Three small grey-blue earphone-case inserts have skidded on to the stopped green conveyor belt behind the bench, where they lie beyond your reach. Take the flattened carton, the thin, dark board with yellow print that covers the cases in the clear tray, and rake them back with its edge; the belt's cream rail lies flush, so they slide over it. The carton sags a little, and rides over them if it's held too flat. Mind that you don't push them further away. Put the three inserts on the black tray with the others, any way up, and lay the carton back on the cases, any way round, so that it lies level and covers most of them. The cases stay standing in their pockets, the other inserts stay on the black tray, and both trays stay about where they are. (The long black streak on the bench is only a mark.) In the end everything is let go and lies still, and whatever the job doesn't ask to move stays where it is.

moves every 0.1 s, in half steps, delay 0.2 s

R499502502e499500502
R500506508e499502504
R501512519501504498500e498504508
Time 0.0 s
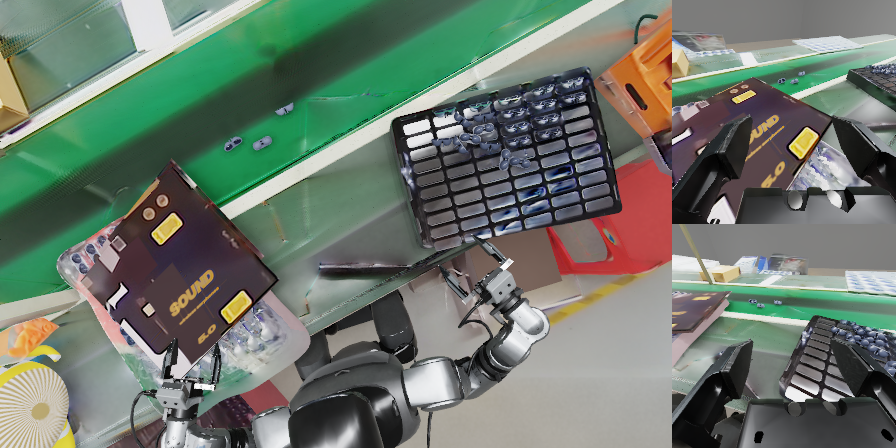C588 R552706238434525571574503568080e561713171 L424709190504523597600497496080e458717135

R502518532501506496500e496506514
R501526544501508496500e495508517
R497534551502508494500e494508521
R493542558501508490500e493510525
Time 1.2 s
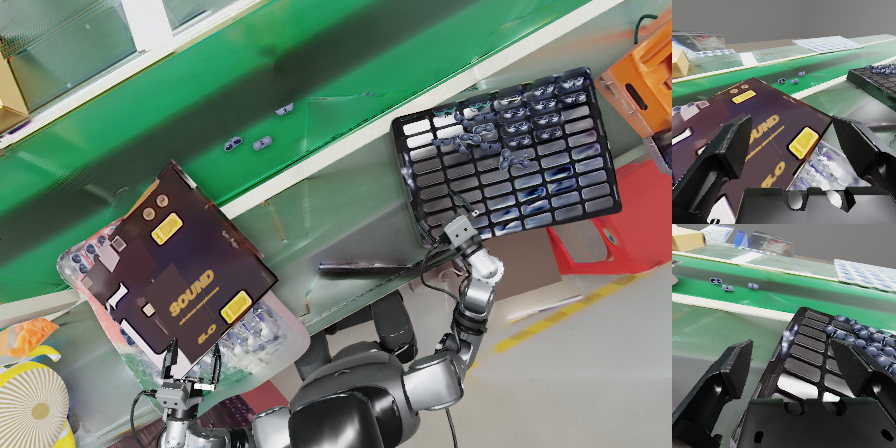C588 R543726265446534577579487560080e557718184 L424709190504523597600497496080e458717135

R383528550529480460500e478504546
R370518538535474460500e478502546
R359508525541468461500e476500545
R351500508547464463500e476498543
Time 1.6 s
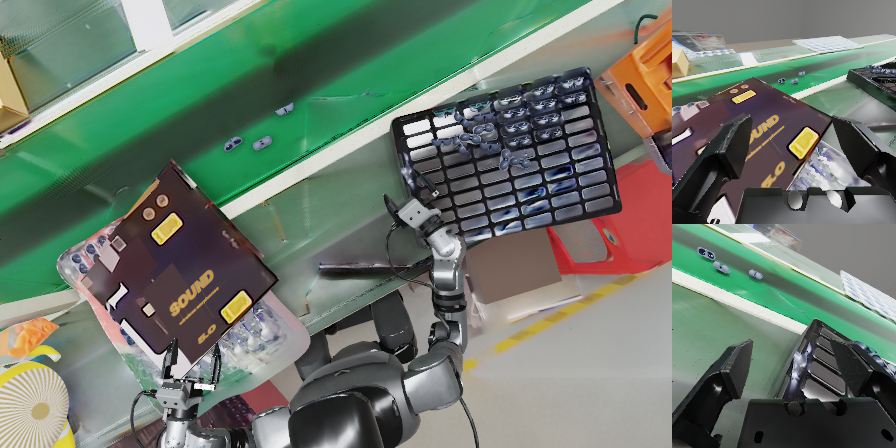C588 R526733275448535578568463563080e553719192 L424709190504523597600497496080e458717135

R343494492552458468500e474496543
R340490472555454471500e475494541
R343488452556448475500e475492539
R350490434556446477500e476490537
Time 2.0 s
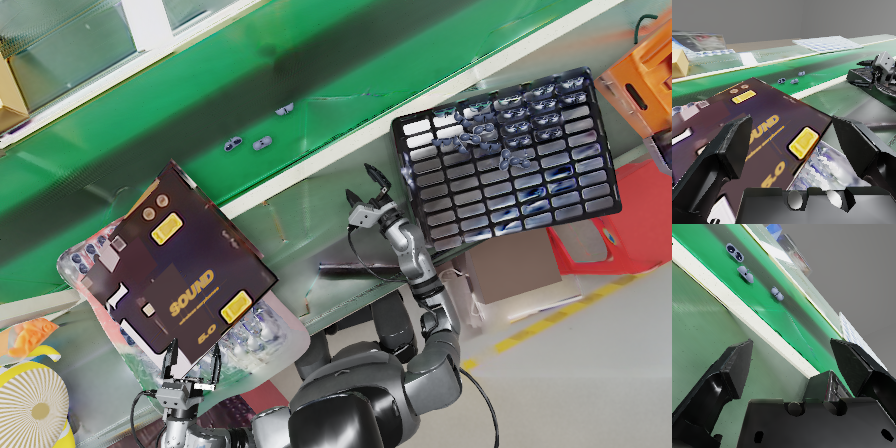C588 R501735277439527574544433560080e549718199 L424709190504523597600497496080e458717135

R360492418552442483500e476490535
R374498405549440486500e477490533
R391504397544440489500e478488529
R410510394540442490500e480488528
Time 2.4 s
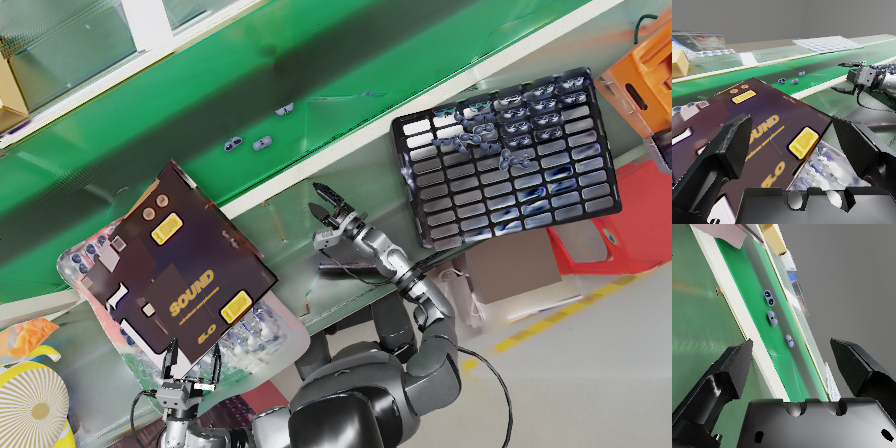C588 R477734267420516559516412545080e545717205 L424709190504523597600497496080e458717135

R428514396535444493500e481488526
R445516403530448496500e484488523
R459516411524454496500e484490521
R471514422519460497500e487490517
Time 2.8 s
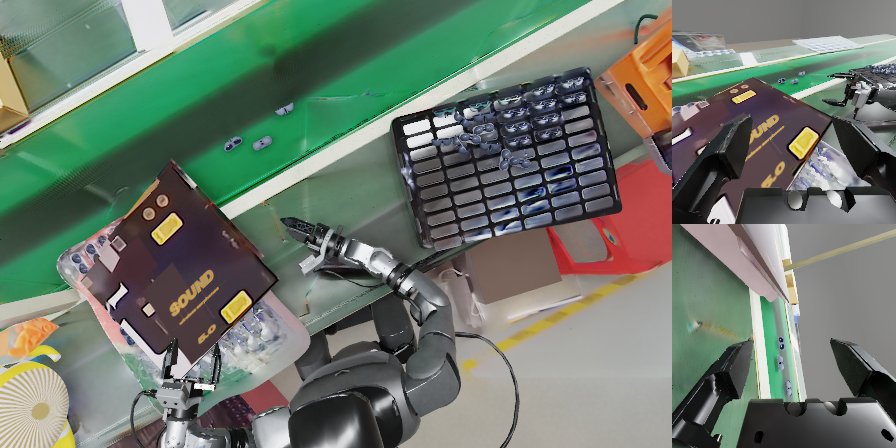C588 R462737249406511532497404527080e542715210 L424709190504523597600497496080e458717135

R481510439515466498500e488492513
R486506457513474499500e489494511
R490498475508484500500e492494508
R489490487505490503500e494496507
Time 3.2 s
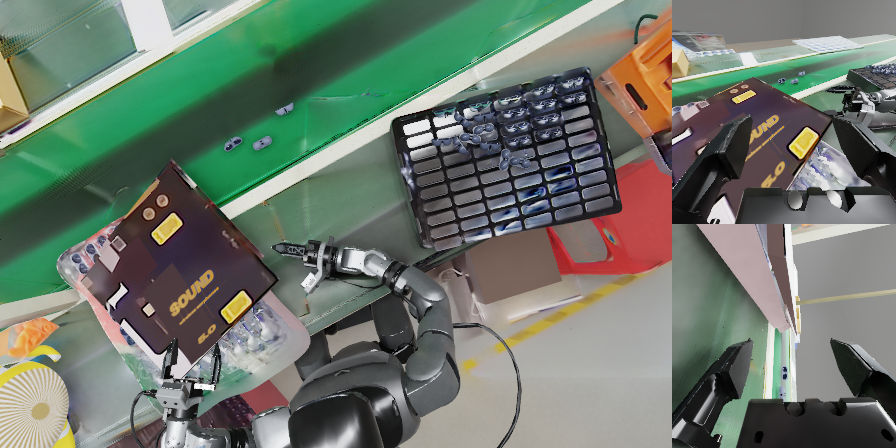C588 R458742236402513511489402515080e540714212 L424709190504523597600497496080e458717135

R489486495503496505500
R489484501
R491482504
R491484502
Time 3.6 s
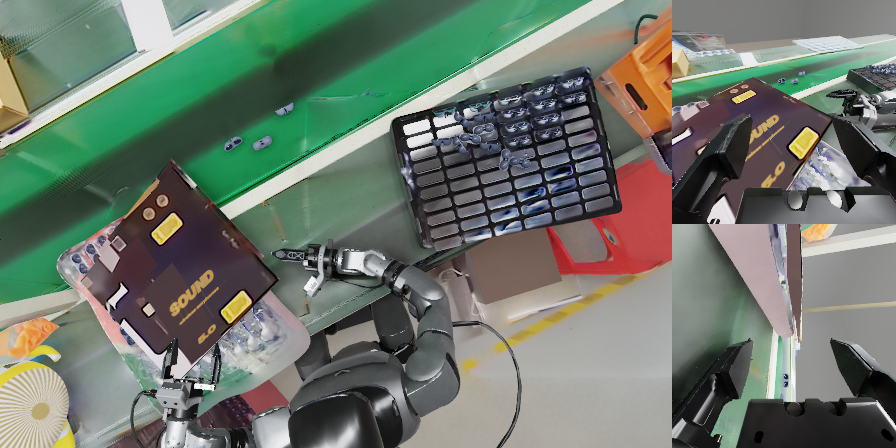C588 R458743234401514507487402513080e540714213 L424709190504523597600497496080e458717135

R489484501
R491486504
R495490505
R499494502
hold
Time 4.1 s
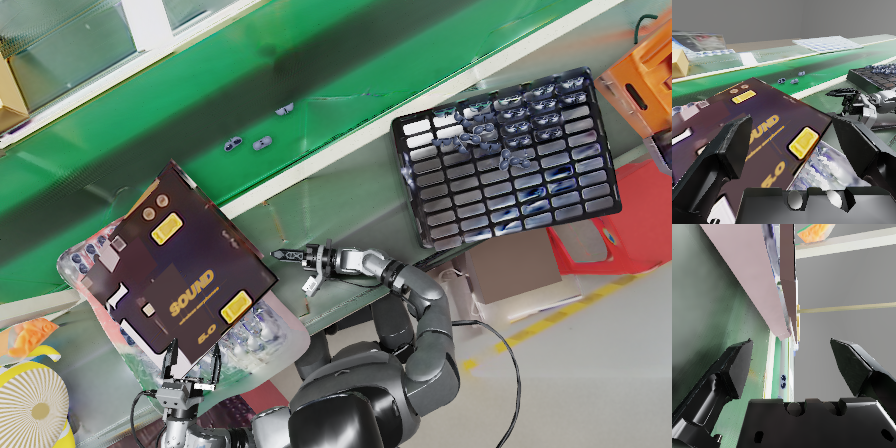C588 R457742234401512506488401512080e539713213 L424709190504523597600497496080e458717135

hold
hold
hold
R486506492501500498467
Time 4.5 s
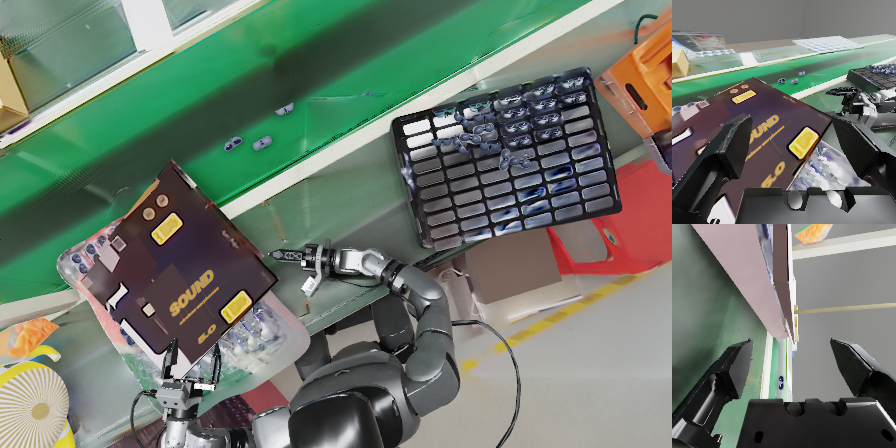C588 R457741234401511506489401512080e539713213 L424709190504523597600497496080e458717135

R471512484501500498467
R462514478501500498480
R465512476
R474508483
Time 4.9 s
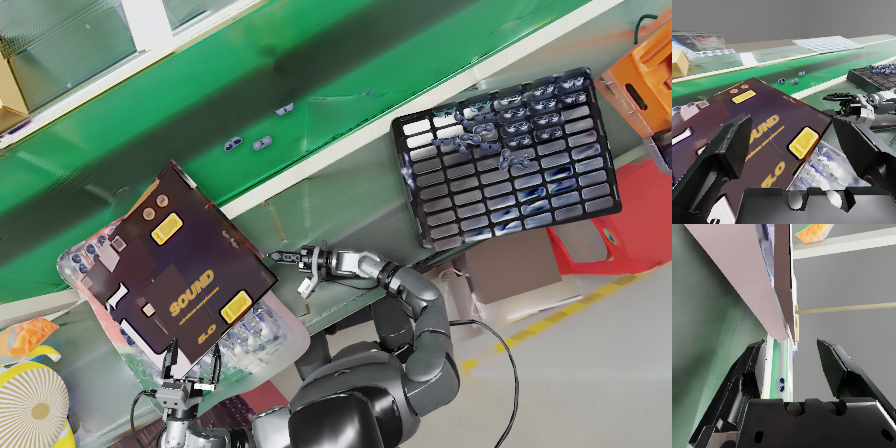C588 R454742232401511507489401512050e537714212 L424709190504523597600497496080e458717135

R475506485
R476504488
R478502488
R484504490
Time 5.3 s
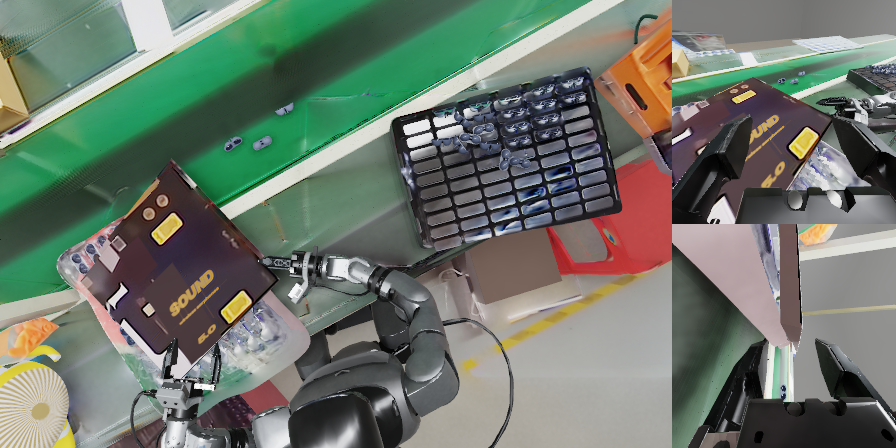C588 R449742230401512507489401512048e533715211 L424709190504523597600497496080e458717135

R486502490
R486502490
R488502491
R490502491
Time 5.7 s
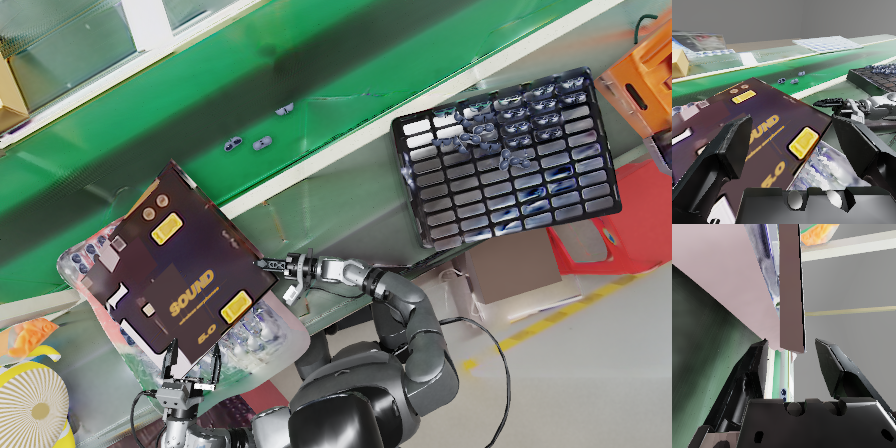C588 R446743229401512508489401512048e530715210 L424709190504523597600497496080e458717135

R494498492502498501460
R496492493502496501460
R496494493500496500468
R496494493500496500487
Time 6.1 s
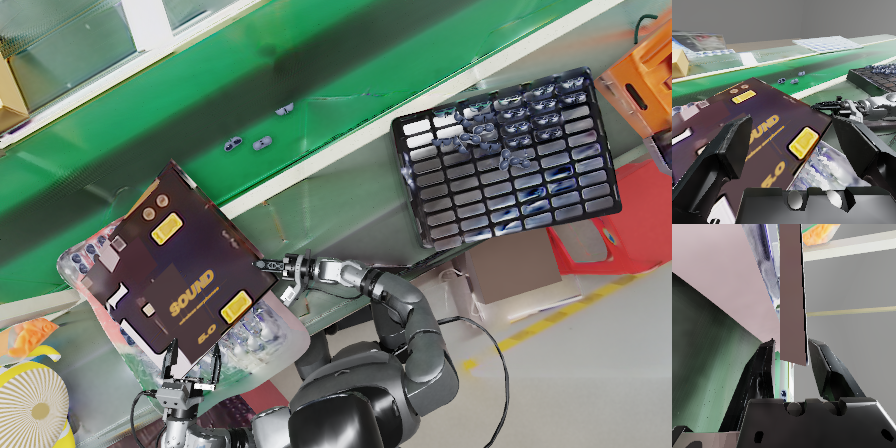C588 R445743228401512508489401512024e529715210 L424709190504523597600497496080e458717135

R498500493501498498492
R498500493500498500492
R498500493500498500492
R498502493
